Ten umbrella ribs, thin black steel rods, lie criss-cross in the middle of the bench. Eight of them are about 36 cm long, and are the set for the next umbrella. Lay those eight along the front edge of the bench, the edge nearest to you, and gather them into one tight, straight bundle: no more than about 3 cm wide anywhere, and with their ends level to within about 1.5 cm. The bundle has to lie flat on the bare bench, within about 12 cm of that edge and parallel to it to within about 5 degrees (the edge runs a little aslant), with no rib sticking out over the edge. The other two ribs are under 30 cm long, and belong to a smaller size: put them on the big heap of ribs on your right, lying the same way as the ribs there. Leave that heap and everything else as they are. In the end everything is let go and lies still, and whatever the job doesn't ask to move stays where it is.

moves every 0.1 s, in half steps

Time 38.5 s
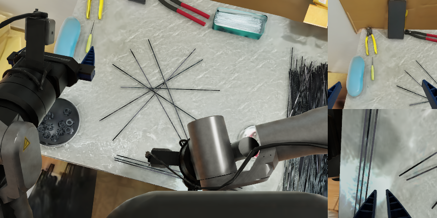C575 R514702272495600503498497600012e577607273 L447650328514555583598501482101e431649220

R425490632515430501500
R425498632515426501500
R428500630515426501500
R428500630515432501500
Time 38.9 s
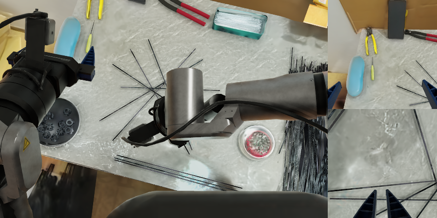C575 R499701298490599509446487583012e563602279 L447650328514555583598501482101e431649220

R428502625513440500500e423510504
R443500597509460500500e435518498
R456502565504478502500
R479504530502490501500
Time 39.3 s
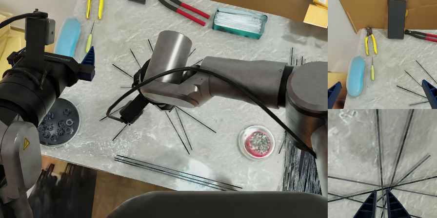C575 R489702316488599512425483564012e551603280 L447650328514555583598501482101e431649220

R492502507
hold
hold
R496532498
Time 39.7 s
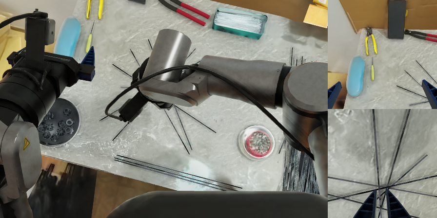C575 R489702317487598512425482564012e549604279 L447650328514555583598501482101e431649220

R494562499497500501500
R498564495
R500548496
R500526496500502500488
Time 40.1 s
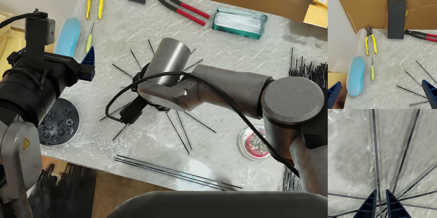C575 R488712317487598512425482564012e545610276 L447650328514555583598501482101e431649220

R501512494500500500488
R500502496
hold
R501478498
